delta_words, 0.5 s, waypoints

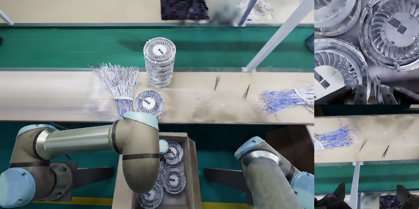R 527 353 284, 0 89 45, -100 -3 5, 88. L 15 1154 88, 0 100 0, -99 0 11, 15. Camera 867, -1 93 36, 100 1 0

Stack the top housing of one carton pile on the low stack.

L down 5 away 1 close 15
